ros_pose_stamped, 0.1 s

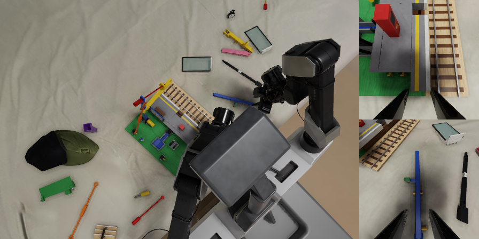R 216 -323 57, 29 17 -94, 53 -85 0, 33. L 239 -74 29, 15 2 -99, 10 -100 0, 36. Camera 207 104 1060, 15 -14 -98, -67 -74 0
right_pose: {position: {x: 0.2156, y: -0.3228, z: 0.0572}, orientation: {x: -0.948, y: -0.270, z: -0.164, w: 0.045}}
right_gripper: {position: 0.0334}
left_pose: {position: {x: 0.2391, y: -0.0743, z: 0.0290}, orientation: {x: -0.996, y: -0.050, z: -0.077, w: 0.005}}
left_gripper: {position: 0.0365}

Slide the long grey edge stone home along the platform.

right_pose: {position: {x: 0.2156, y: -0.3227, z: 0.0573}, orientation: {x: -0.948, y: -0.270, z: -0.164, w: 0.045}}
right_gripper: {position: 0.0335}
left_pose: {position: {x: 0.2378, y: -0.0763, z: 0.0300}, orientation: {x: -0.996, y: -0.046, z: -0.078, w: 0.004}}
left_gripper: {position: 0.0120}
